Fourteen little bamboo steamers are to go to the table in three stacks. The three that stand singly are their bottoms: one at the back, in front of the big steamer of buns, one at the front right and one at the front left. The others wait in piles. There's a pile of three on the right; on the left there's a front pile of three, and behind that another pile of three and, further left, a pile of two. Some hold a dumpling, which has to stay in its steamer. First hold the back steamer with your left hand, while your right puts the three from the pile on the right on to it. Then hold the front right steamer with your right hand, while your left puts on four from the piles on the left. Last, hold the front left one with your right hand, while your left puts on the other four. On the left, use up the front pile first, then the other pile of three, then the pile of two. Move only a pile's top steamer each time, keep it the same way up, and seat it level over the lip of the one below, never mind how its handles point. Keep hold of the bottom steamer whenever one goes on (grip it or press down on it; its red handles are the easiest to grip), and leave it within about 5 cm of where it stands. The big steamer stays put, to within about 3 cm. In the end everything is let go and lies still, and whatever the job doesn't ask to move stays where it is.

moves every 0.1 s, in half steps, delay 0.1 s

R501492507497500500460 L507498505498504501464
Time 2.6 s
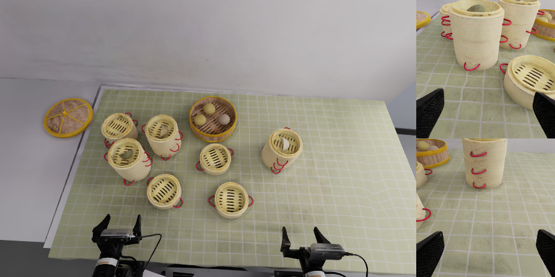C563 R580706269502540592600496500098 L431705278503540592600498498099

R500486513494500499460 L512498511497508500464
R502468534490502500460 L530496527493516501478
R506448555488502502463 L546490540490524500500
R510440582486504501476 L564486556490530500500
R514440599484506500492 L575484566490532500500
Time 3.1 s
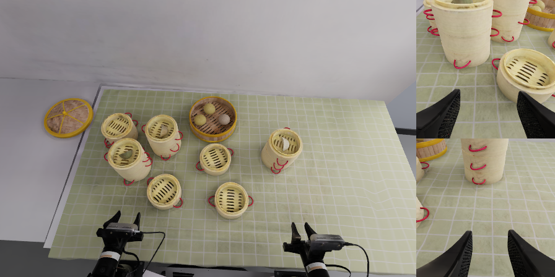C563 R581703275502551586600497499029 L437707282512548587599499486063

R518442620482504500500 L588486575490534500500
R521444633479504499500 L599488582488536502500
R525442640476502499500 L609494589490536503500
R525444640474502500500 L616498591489534506500
R525450637473500502500 L621504590491532505500
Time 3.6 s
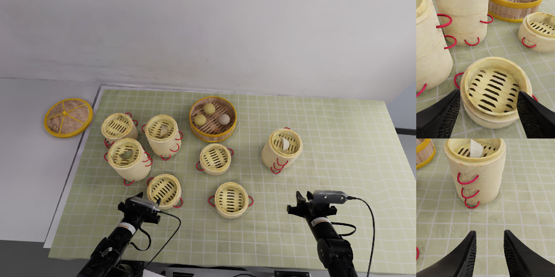C563 R584692302504565575600497498028 L457707298531558575593499463063

R525458635470498501500 L623510590492530506500
R527462631473496502500 L620516586491526505500
R529464626473496502500 L619516581494522505500
R527470618476494502500 L604522570495518504500
R526472611477494501500 L591534560495514504500
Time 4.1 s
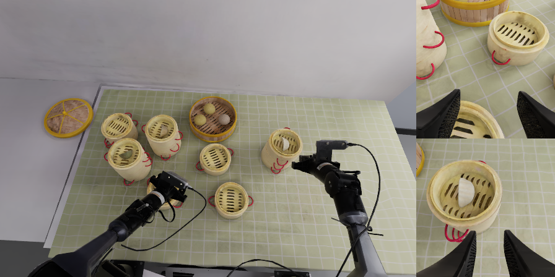C563 R589684331501579561600498500028 L480711316540565564584500446063

R523486597482492500500 L562544544495508504500
R520500587484492500500 L544548534
R514522561488490502500 L526536522
R507538541493490501500 L520524518
R503534523497492500500 L515508511
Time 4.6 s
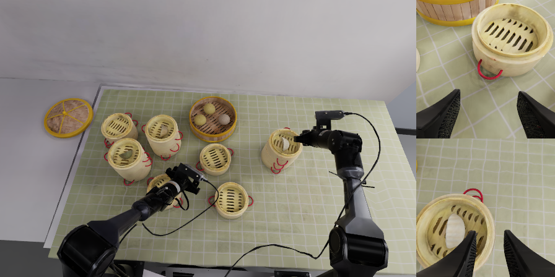C563 R592687347497586552600500506028 L488720322540569560582502443063

R503524516500494500500 L512500508
R506506513 L509496505
R508498509 L509496505
R508496506 L509496505
R507496505 L509496505
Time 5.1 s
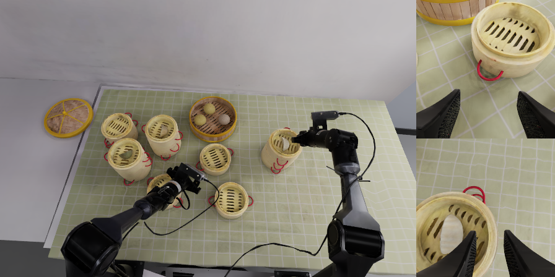C563 R592690348495586550600500509028 L488721322541568561582501443063

R505496506 L509496505
R505496506 L508498504
R505496506 L508496504
R505496506 L507498502
R505496506 L507498502
R505496506 L507498502
R505496506 L507498502
R505496503 L505498503
R504496505 L505498503
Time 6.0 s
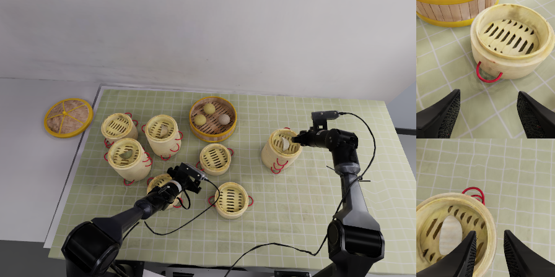C563 R592690349495586551600500509028 L489721322541568561582501443063

R503496503 L504498502
L504498502
R501496502 L504498502
R501496502 L504498502
L504498502
R501496502 L504498502
L504498502
R501496502 L504500502
L504500502
R501496502 L504498502
L504498502
L504498502
hold
L509506508500502497500
L514512514499504498500
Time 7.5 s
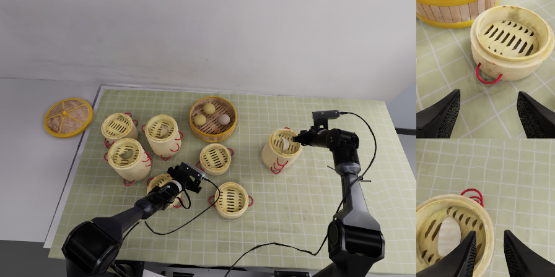C563 R593690349496586552600500509028 L489721323541568561582501443063

R502514499 L520524525499506498500
R502526499500496500500 L522532533500506500500
R501550502 L520536533
R501568502498494501500 L513534528
R500564503 L507526521
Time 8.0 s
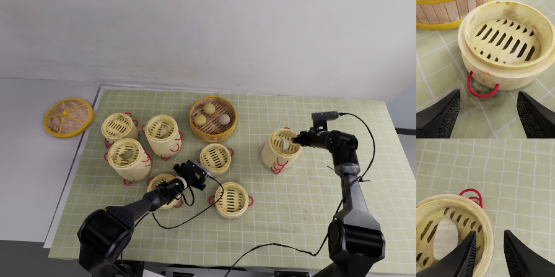C563 R593694350495585553599500511028 L494727328544568558579501439063

R500552503 L503520516
R497530500497498500471 L499510511
R497516497497500500471 L498504507
R498512494497500500485 L497500505
R498512494496500501486 L497498505
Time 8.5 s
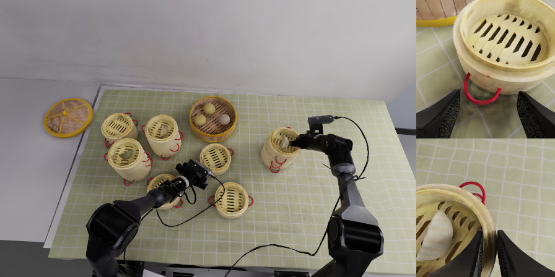C563 R593699351494585553599500512014 L495730329544568558579500439063

R498512494496500501486 L495498507
R498512494496500501486 L494500505
R498498494500500500490 L494500505
R496486493503500500490 L495500504
R498464491507500499490 L495500504
R497440490512500498490 L495500504
R474434490512500498490 L495500504
R454436491509500498490 L495500504
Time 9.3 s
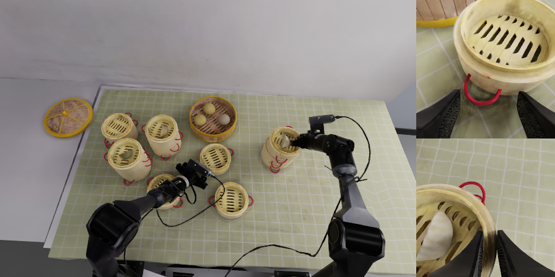C563 R593695350494583556599499512014 L495730329544568559579500439063

R411460496503498500490 L494500505
R373480500497498500490 L494500505
R348494504500496500490 L495500504
R337502507503496500490 L495500504
R340522513 L495500504
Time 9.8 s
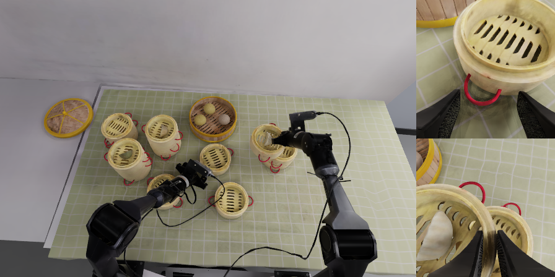C563 R571692350493583555599499515014 L495730329544568559579500439063

R343536517507498499490 L494500505
R347524506507496502490 L494500505
R348506495505496503490 L495500504
R367490483504496507490 L495500504
R385484473502496509490 L495500504
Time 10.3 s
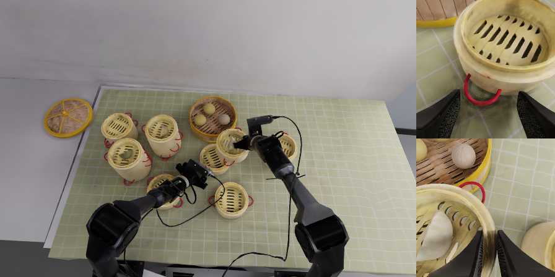C563 R535700350490583554598499520014 L495730329544568559579500439063

R422504474 L495500504502498499460
R451526481498498501490 L495500504502498499460
R477530491 L495500504500498500460
R489528496 L494500502500498500461
R494514499 L494500502500498500461
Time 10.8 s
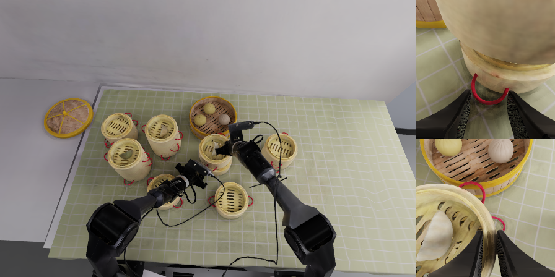C563 R525705346487585552598502522014 L495730330544567559580501440040

R497502503 L494500502500498500461
R497494503 L494500502
R498492501 L494500502
R498494501 L494500502
R498494501
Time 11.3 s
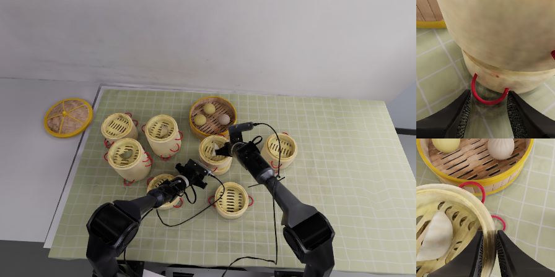C563 R525706346487584552598502522014 L495730330544567559580501440040

R497492500
R498494501
R498494501
R497492500
R497494500
R497494500
R498494501
R497494500
R497494500
R501496502
R503500500502502499490
R506504501
R510506500500502497490
R508508501
R506508501500502497490
R506514501499502496490
R506520501496500495490
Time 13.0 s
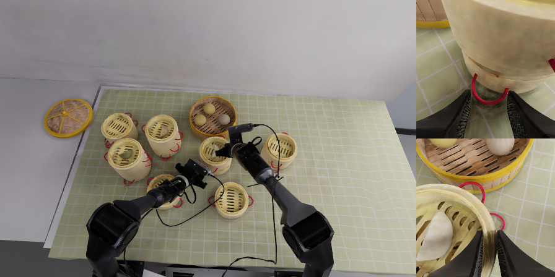C563 R525708345488585551598501521014 L495730330544567559580501440040

R503516500497500497515
R503506500500500497515
R504496502502502499511
R503496500
R503494500
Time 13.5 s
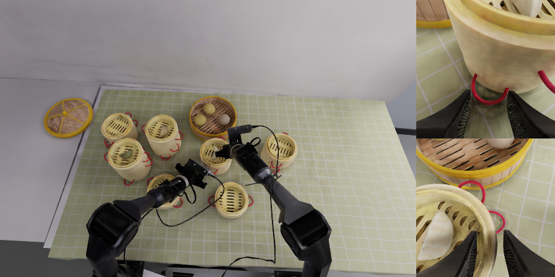C563 R525711345489586549598500521027 L495730330544567559580501440040

R503496500
R503496500
R503494500
R503496500
R503496500
R503496500
R503496500
R503496500
R503496500
R503496500
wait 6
R499486498503498500500
R499474498504498502500
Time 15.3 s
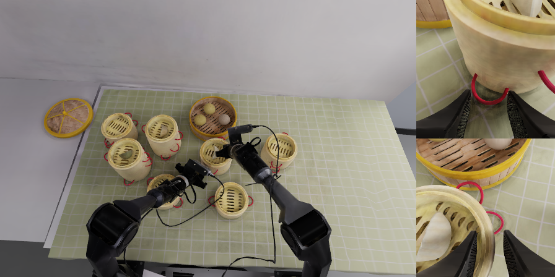C563 R526710346490586550598500520027 L495730330544567559580501440040

R500448497509500505500
R500428497514500507500
R520426496514502507500
R540434495509504505500
R586456494501510502500
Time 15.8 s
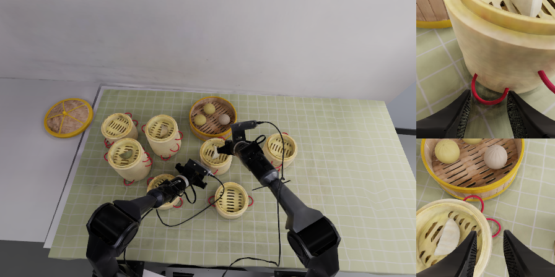C563 R528697346487581557598502519027 L495730330544567559580501440040

R623474492496512498500
R649488486493516498500
R659496483490518498500
R659500483489518499500
R658502481489518499500
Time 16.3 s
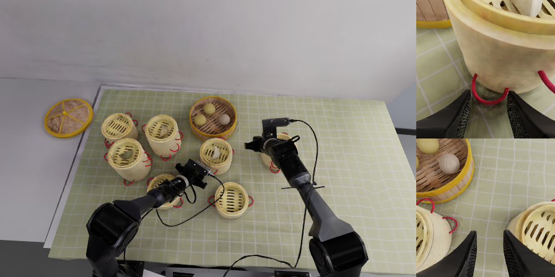C563 R554692345494582558600501509027 L495730330544567559580501440040

R652506481490516500500
R647510480490516500500
R625518485493514501500
R606528490493514501500
R567542499494512502500
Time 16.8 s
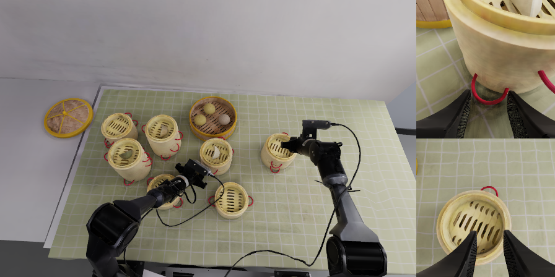C563 R586692343503584554600500495027 L495730330544567559580501440040

R536556509497510503500
R513558513497506503500
R502550512497504503500
R498530507
R498518504
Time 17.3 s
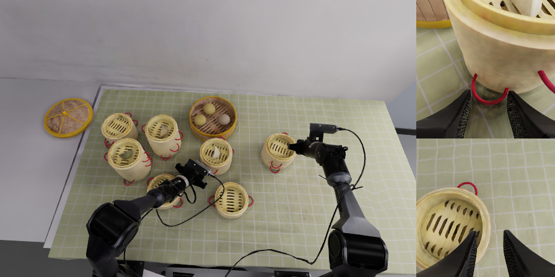C563 R593699344506585553599500490027 L495730330544567559580501440040

R497514503
R497514503
R497514503
R497514503
R498514501
R498514501
R498512501
R497510500
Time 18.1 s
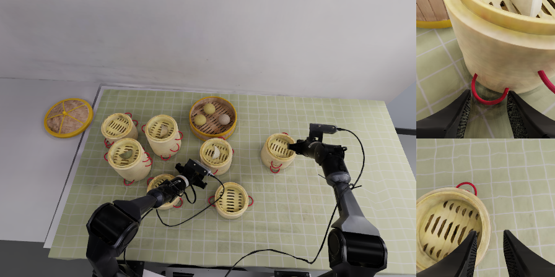C563 R593700344506585553599500489027 L495730330544567559580501440040

R497510500
R497510500
R497510500
R497510500
R497510500
R497510500
R497510500
R498508501
R500506500
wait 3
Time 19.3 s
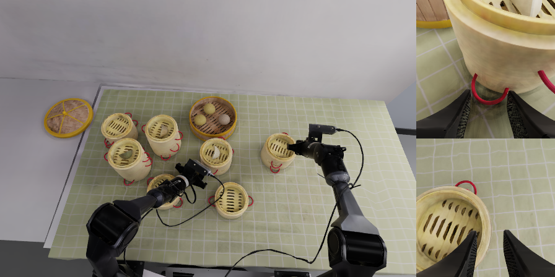C563 R593701344506585552599500489027 L495730330544567559580501440040

R498512507
R496526511
R497548518500502500500
R498562520
R498554517500504500500
R499540511
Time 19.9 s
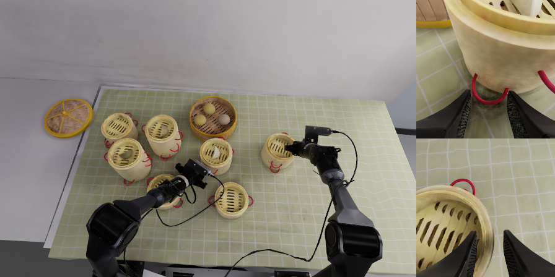C563 R593709346506585552599500488027 L495730330544567559580501440040

R498518507500502500472
R498504504500500500472
R498500501500500500486
R498500501500500500486
R498500501500500500486
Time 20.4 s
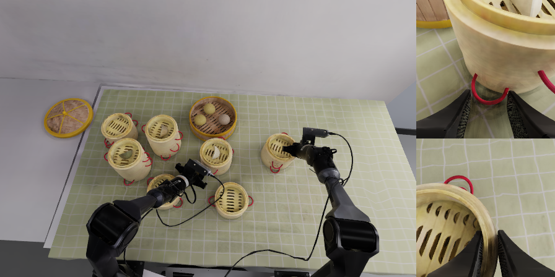C563 R593713347507585551599500487015 L495730330544567559580501440040

R500490503503500500490
R500478503506500501490
R500458503510500500490
R501438504514500499490
R485418504517496499490
R470408504516494497490
R430412503509486498490
R398416501503478500490
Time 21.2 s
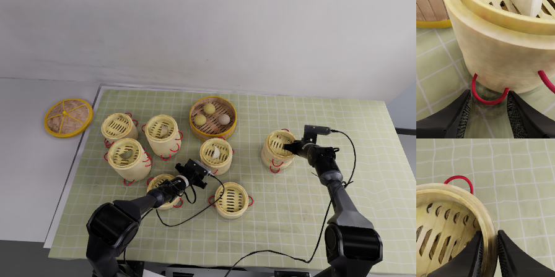C563 R589703347506583556600500490015 L495730330544567559580501440040

R375422502503472500490
R366424501504470502490
R362428502505470503490
R361430501505470503490
R359436499505470503490
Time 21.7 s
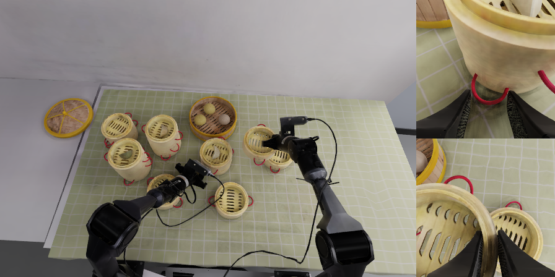C563 R562692348494582556599499512015 L495730330544567559580501440040

R357448499503468503490
R363458497503470503490
R368462497503470503490
R387476495503476503490
R400486495501478504490
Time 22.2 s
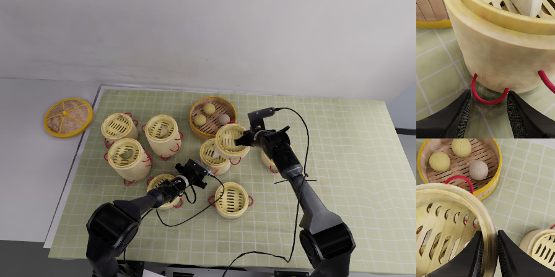C563 R534686348482582555595499532015 L495730330544567559580501440040

R431510495498486501490
R455524496497492500490
R475522498
R484514500500498500490
R491502502
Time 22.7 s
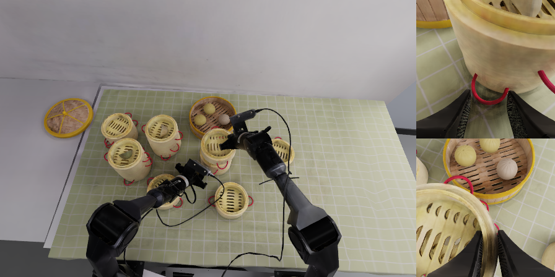C563 R525692347479584551592500539015 L495730330544567559580501440040

R494492502
R497488503
R497488503
R497486503
R497488503
R497488503
R497486503
R497486503
R497486503
R497488503
R497488503
R497488503
R497492505
R497498505
R495504509
R496510511
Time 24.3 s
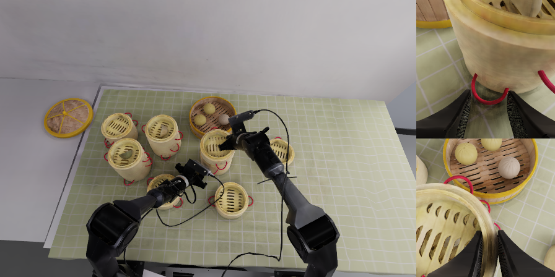C563 R524693348479584551592499539015 L495730330544567559580501440040

R496512508500502500490
R498512507
R498516504497500500490
R498518504497500500490
R497510503497500500514
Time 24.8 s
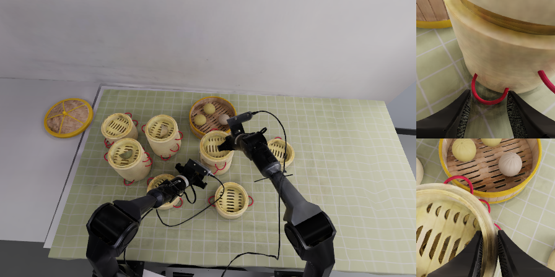C563 R524698348480585549592499538015 L495730330544567559580501440040

R497502503498500501514
R500494503501500502510
R500492503
R498492501
R497492503
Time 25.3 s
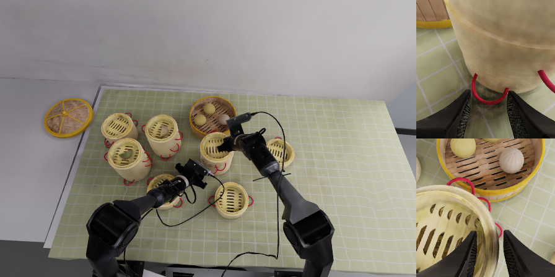C563 R524699349481585549592499538027 L495730330544567559580501440040

R498494501
R498492501
R498492501
R498494501
R498494501
R498494501
R498494501
R498494501
R498494501
R498494501
R498494501
R498496501
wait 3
R500488500501500502500
R500476500504500502500
R500452500509500505500
R500430497514500507500
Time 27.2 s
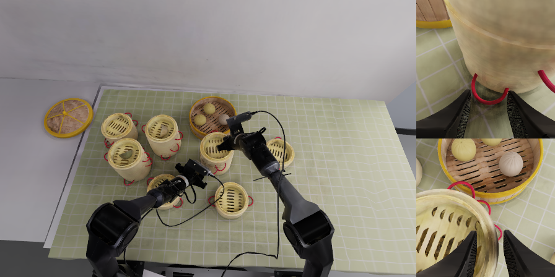C563 R524697349480584550592499538027 L495730330544567559580501440040

R515424496514502507500
R527428496511504507500
R561460496505508503500
R594490495498512501500
R629520493494516499500
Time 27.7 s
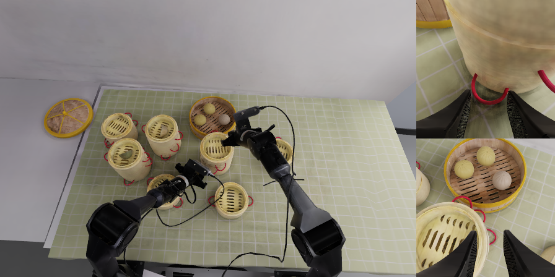C563 R531685349479580557594500535027 L495730330544567559580501440040

R644536490493518498500
R650542488493518498500
R652544486493518498500
R649546486493518498500
R649548486493518498500
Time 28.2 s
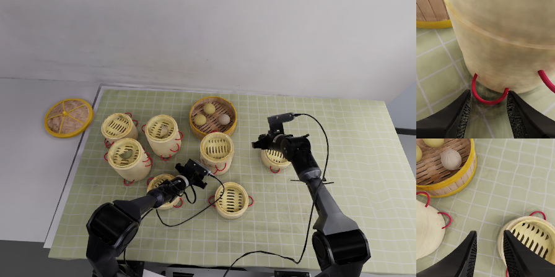C563 R562694347487583554598501520027 L495730330544567559580501440040

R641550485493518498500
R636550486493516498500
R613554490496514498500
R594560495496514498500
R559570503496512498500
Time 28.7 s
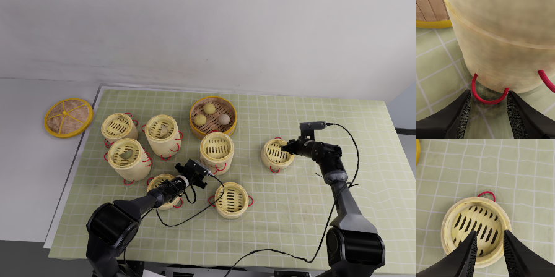C563 R589702346495584554600501507027 L495730330544567559580501440040

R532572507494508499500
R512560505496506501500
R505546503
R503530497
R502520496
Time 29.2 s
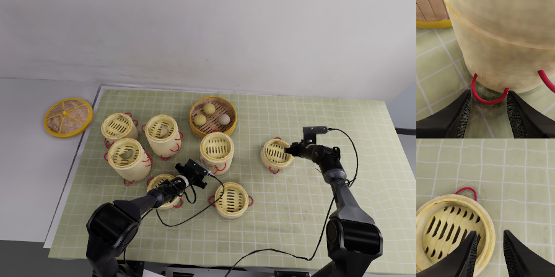C563 R592711348498585553600500504027 L495730330544567559580501440040

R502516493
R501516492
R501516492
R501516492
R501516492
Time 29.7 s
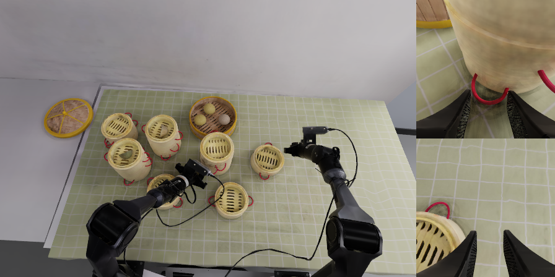C563 R592711348498584553600500504027 L495730330544567559580501440040

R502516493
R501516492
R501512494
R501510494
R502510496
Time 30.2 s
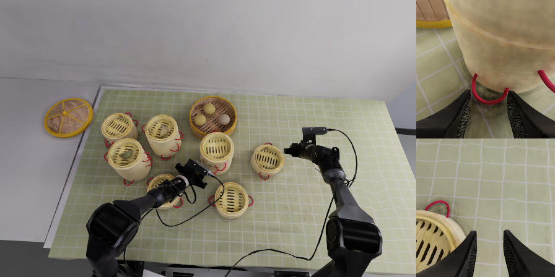C563 R592712348498585553600501504027 L495730330544567559580501440040

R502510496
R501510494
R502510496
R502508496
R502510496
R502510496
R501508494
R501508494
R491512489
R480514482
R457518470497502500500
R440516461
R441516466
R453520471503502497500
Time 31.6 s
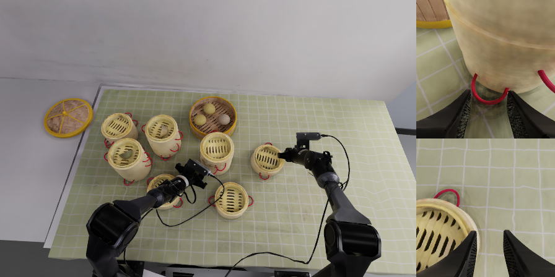C563 R584716342498586551600502501027 L495730330544567559580501440040

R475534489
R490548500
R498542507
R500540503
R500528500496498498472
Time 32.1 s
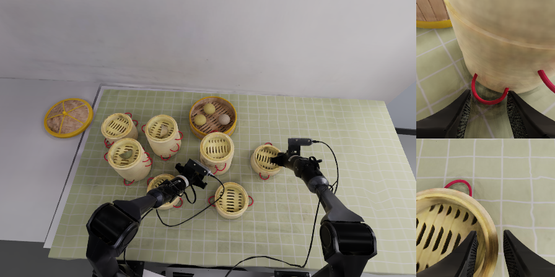C563 R581722342499585553600501499027 L495730330544567559580501440040

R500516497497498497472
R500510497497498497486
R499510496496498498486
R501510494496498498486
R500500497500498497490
